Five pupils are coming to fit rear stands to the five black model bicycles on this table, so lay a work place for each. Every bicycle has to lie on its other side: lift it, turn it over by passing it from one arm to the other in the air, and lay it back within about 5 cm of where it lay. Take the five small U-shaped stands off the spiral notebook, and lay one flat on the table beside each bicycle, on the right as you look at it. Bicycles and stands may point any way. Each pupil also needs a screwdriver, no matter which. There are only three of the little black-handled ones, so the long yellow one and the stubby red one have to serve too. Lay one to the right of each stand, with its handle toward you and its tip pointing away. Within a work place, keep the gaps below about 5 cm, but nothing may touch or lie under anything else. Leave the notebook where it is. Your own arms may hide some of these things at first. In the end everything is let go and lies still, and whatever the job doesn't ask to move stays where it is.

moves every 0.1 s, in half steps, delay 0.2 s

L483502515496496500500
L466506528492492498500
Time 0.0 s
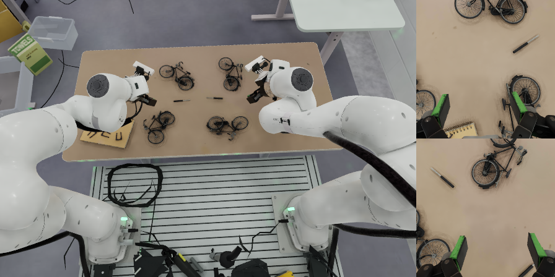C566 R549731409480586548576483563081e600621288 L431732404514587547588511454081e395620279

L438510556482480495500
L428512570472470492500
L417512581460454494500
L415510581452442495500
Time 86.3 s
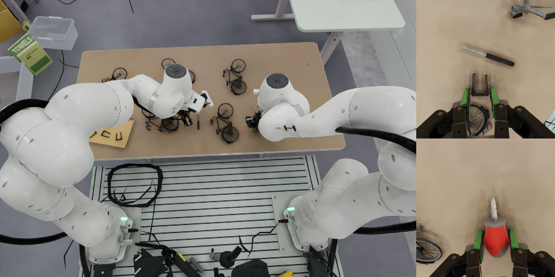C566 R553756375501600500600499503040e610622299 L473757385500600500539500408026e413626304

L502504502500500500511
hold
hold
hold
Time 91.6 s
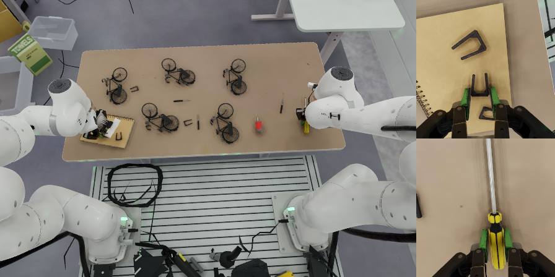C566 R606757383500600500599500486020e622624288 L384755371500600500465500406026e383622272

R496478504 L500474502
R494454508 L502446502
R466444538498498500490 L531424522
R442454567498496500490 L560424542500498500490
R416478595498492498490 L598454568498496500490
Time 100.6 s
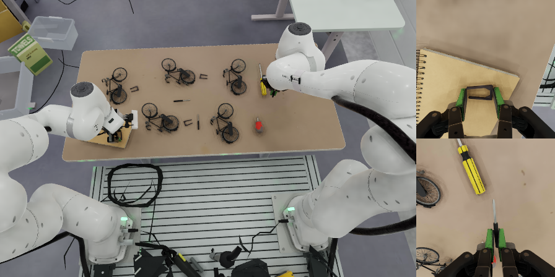C566 R561734412501600500598500480006e599623307 L401756368500600500514500401036e385621272

R388496565498486502495
R386498567498484502495
R384502569498484500495
R386504569498486500495
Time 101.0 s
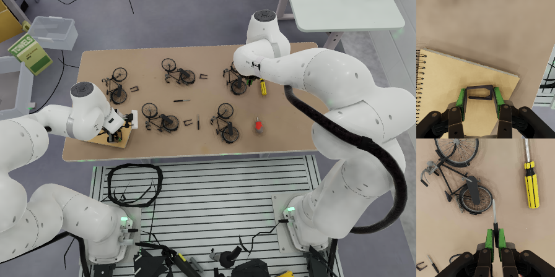C566 R533735427500600501600500493006e576632321 L401756368500600500514500401036e385621272

R384502567498488500495
R394526564498490500495
R400552558498492500495
R435574540
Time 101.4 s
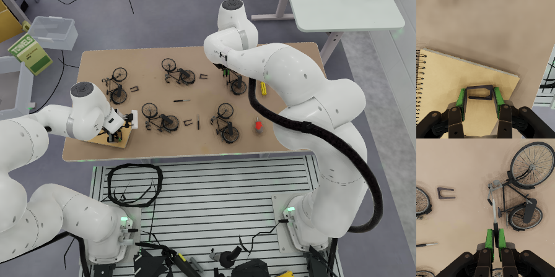C566 R510739440501600500600499501006e561645333 L401756368500600500514500401036e385621272

R462572524500496502495
R490554507
R494542504
R498534500
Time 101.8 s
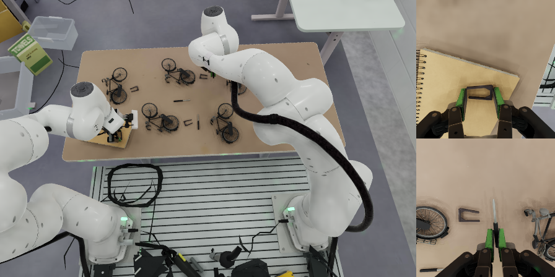C566 R503751444501600500600499503006e555656340 L401756368500600500514500401036e385621272

R498528502
R498516500500500500514
R498508502498500500510
R498504502500500502510
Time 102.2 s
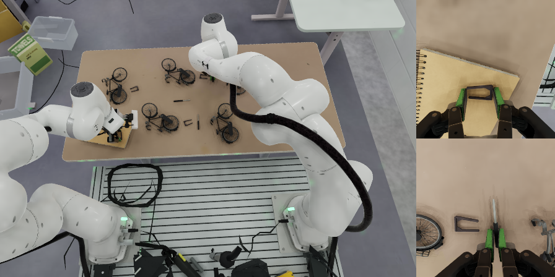C566 R503757444501600500600499503006e554657340 L401756368500600500514500401036e385621272

hold
hold
hold
hold
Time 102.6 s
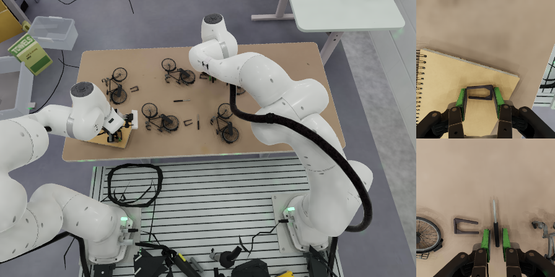C566 R503757444501600500600499503015e554658341 L401756368500600500514500401036e385621272

hold
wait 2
L500502498500500500465
L500502498500500500465
L500502500500500500465
